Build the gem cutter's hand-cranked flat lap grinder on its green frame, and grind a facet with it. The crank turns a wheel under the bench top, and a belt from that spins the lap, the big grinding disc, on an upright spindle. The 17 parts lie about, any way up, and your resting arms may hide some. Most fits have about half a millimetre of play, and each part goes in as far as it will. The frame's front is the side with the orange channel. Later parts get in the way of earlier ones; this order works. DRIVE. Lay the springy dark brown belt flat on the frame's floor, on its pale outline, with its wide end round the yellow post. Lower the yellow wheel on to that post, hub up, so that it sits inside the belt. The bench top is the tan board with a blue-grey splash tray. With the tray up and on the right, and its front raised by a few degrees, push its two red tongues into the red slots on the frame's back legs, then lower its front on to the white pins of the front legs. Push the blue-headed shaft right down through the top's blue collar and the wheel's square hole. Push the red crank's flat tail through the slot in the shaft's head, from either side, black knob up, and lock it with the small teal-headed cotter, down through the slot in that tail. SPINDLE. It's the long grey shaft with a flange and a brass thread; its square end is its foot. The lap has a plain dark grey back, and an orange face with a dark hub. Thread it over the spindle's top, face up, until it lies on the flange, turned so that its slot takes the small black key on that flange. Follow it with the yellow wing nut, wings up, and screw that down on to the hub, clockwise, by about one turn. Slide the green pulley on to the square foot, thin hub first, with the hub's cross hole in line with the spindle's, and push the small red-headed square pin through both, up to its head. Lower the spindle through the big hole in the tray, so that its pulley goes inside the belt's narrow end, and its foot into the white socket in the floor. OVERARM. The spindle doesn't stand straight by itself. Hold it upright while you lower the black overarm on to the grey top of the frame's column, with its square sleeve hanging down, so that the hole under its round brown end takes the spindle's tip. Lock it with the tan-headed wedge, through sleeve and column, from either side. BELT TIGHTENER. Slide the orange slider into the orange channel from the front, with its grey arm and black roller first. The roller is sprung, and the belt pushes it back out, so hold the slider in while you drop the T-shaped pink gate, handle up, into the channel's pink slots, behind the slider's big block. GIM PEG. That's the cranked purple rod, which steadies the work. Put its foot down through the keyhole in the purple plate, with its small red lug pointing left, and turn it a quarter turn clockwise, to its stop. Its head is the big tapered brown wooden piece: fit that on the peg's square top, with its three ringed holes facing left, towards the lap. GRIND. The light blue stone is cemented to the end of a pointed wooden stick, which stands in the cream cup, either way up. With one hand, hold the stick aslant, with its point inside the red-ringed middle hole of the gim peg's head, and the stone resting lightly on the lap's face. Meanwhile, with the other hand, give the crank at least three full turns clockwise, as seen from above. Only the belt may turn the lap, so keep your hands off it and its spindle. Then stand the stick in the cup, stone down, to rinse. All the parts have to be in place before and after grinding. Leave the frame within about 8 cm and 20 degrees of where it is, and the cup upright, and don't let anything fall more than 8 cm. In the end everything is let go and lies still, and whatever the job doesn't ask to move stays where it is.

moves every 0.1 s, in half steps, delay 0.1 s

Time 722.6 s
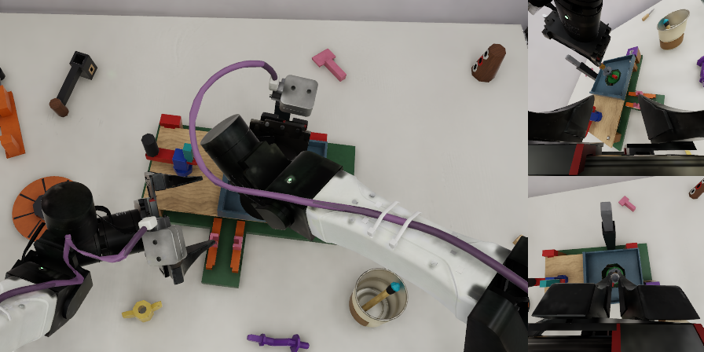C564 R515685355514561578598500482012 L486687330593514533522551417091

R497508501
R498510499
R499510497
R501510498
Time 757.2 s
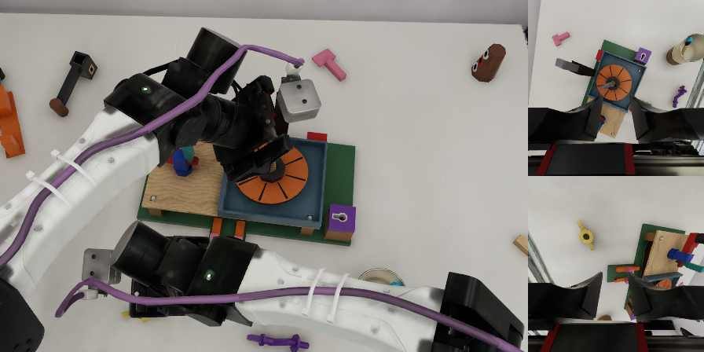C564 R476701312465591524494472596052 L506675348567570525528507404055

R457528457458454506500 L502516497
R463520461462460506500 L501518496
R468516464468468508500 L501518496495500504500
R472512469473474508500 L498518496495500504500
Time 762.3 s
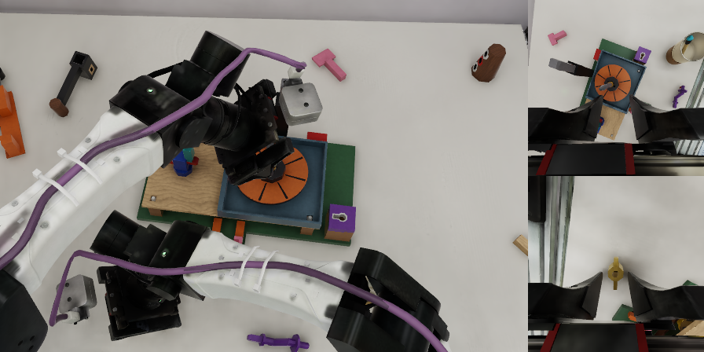C564 R463718302460590483465502594052 L506677347567571524528506404055

R487502498
R491504499
R494502501
hold
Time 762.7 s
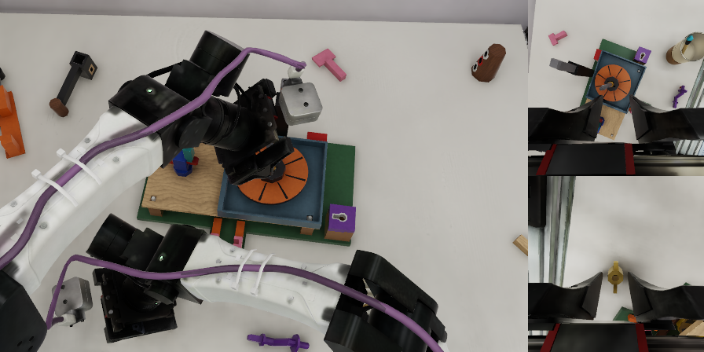C564 R461718301459590484465501594052 L506677347567571524528506404055

hold
hold
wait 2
R503500499500500500460
R503500499500500500460
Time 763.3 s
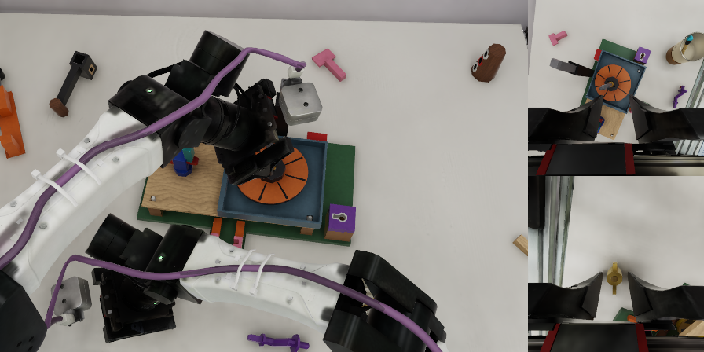C564 R461718301459590484465501594047 L506677347567571524528506404055

R503500499500500500460
R503500499500500500475
R503500499500500500474
R503500499500500500474
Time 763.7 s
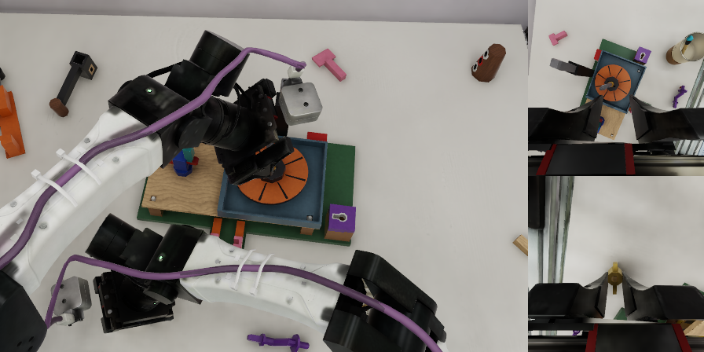C564 R461718301459590484465500594027 L506677347567571524528506404055

hold
hold
hold
hold
hold
R503502499
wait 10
L472488506497490501500
L446476509496480502500
L421464514493470503500
L427470509493474503500
L418476503489470505500
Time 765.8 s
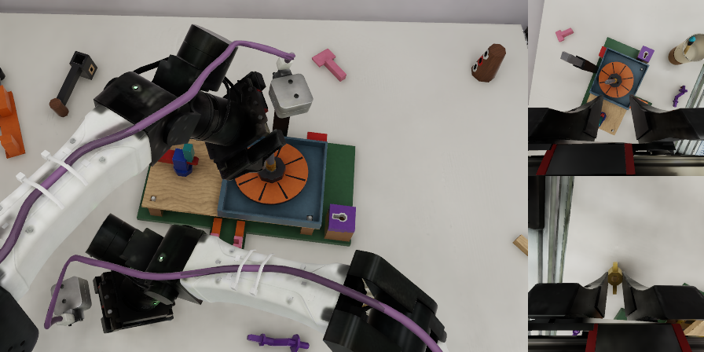C564 R461718301458590484465500594027 L500672349565570530536507407055

L417486495487468506500
L409494492483464508500
L397494489483458508500
L392490488484456506500
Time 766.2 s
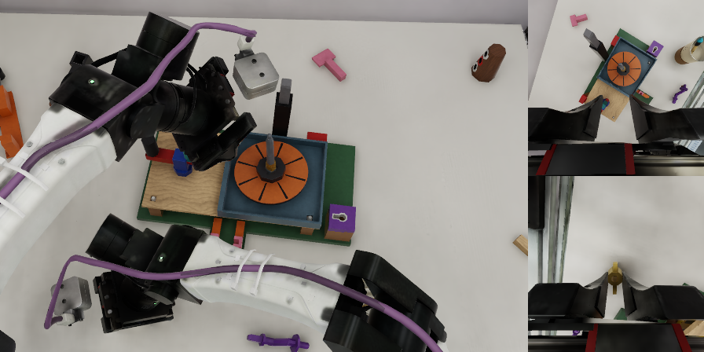C564 R461718301458590484465500594027 L489668350559571538549506413055

L400494484484458506500
R507484507499502497490 L401494479482458505500
R513468513499504497490 L400498477482456505500
R515458517499506497490 L407502474482460505500
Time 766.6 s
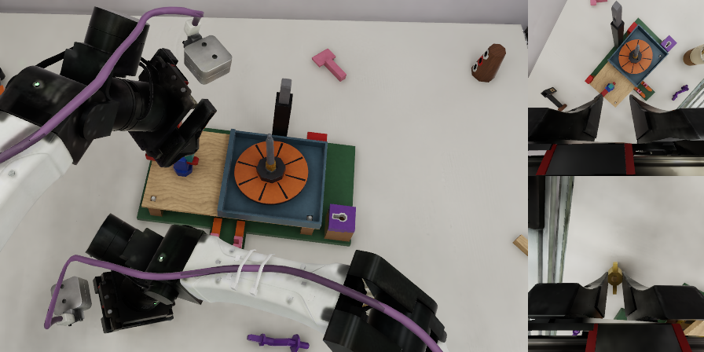C564 R461718301458590484465500594027 L476664348550573547564504424055

R528444533499514497490 L411504472482460505500
R541430554500522500490 L416504471483462503500
R548416573502530501490 L416506468483460503500
R536416565504526505490 L432510472484468502500
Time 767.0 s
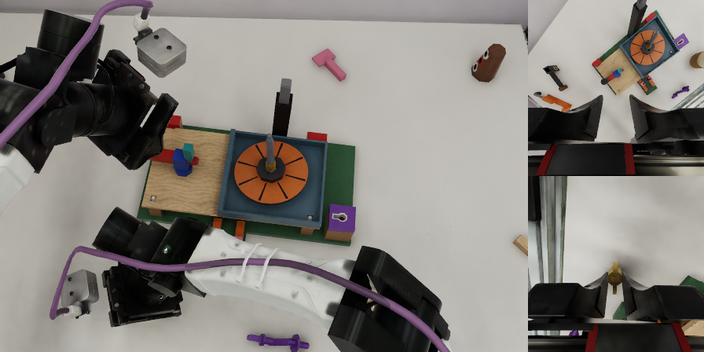C564 R466716306461591486472503596027 L464662345541575552577503436055

R539416557506526506490 L435508471486468503500
R542424552504526505490 L435510468486466503500
R552426556502528504490 L425510464484462502500
R542436545502524504490 L436510469486468503500
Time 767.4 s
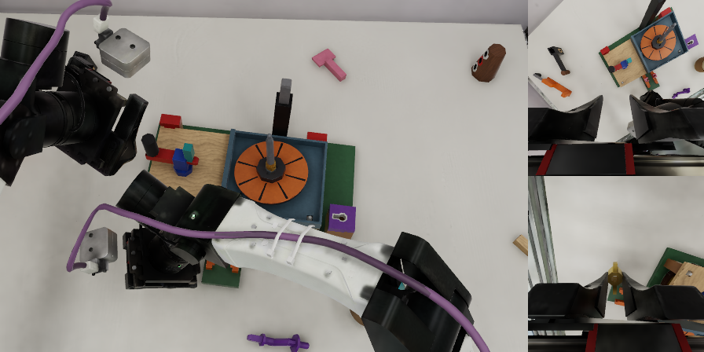C564 R472708314459591492483502599027 L455661341533576556585502447055

R551436553502526504490 L437508468487468501500
R558436551502528504490 L440512464486468503500
R564432552502530504490 L432516457484464502500
R552436542502526504490 L442514464486468500500
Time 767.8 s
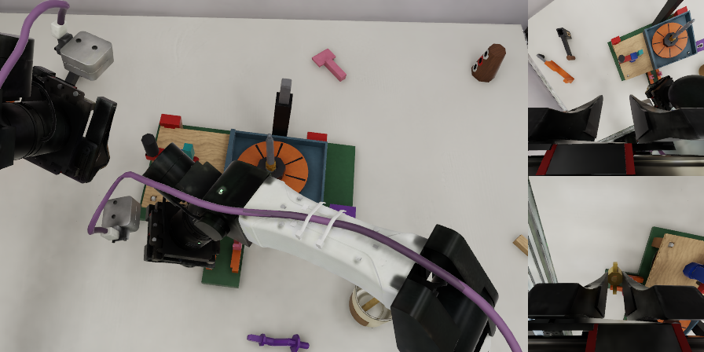C564 R479704321458591496494502600027 L448660338526577559591502458055

R555434544504528505490 L443512462486468500500
R559438542503528502490 L443514459486466500500
R571438545502532501490 L437516453484462502500
R558442539503528502490 L448516458486468500500
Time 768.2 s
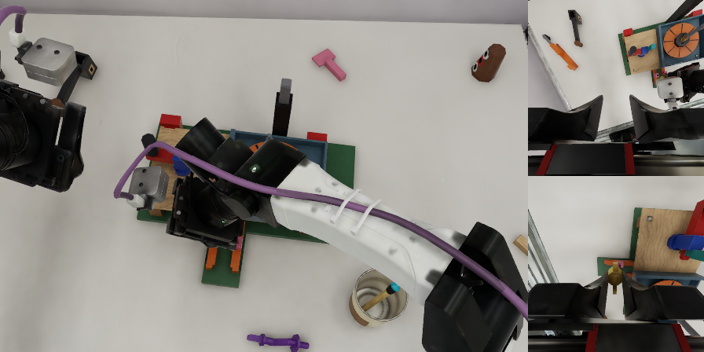C564 R488698327458591502507501600027 L441659333518577561596501471055

R564442538502530504490 L450514457487468501500
R567442533502530504490 L450516457486466500500
R578440535502532504490 L442522449486462500500
R562446529505528503490 L453518459486468500500
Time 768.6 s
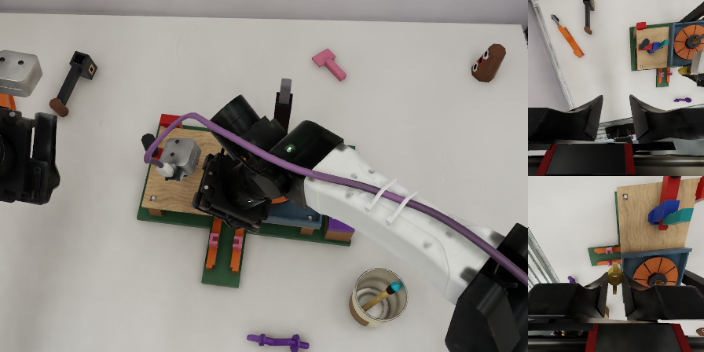C564 R499693333459591508522501598027 L434658327508578562599500487055

R567444530505530503490 L453518454487468498500
R570446525505530503490 L455518453487466498500
R582446526503534502490 L449522447487462498500
R568450521503528502490 L459520453487468498500
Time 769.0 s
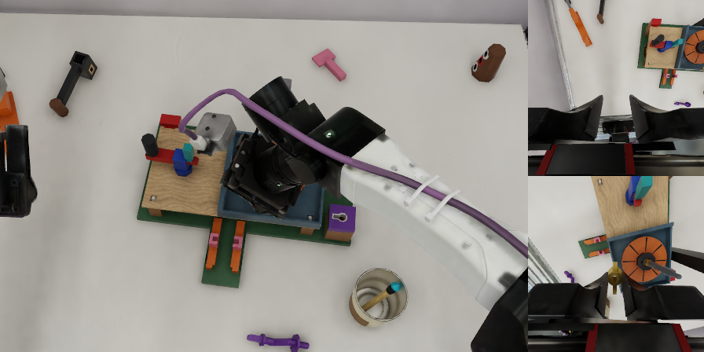C564 R509688337460591515535500594027 L428659322499579562600500501055

R572448522503530502490 L475516469488478499500
R573450517503532502490 L487518484487486498500
R585450516503536502490 L492520490487490498500
R567456511503530502490 L493520493487492498500
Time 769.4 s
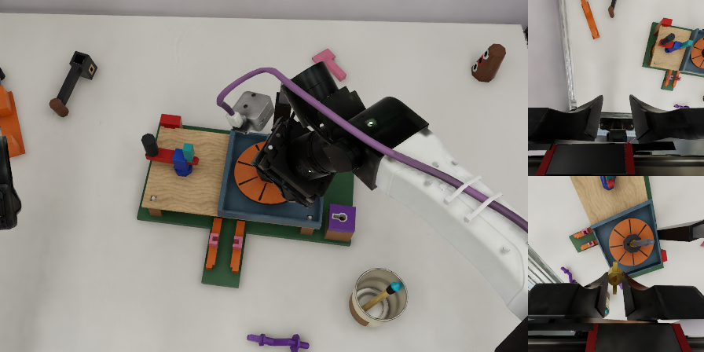C564 R518684340462590520547500588027 L425658319495578562600500508055

R570454511505530503490 L493520493487494498500
R570456506505532503490 L493520493488494499500
R584458503503536502490 L493518496488496499500
R596452504503540502490 L495514497490496501500
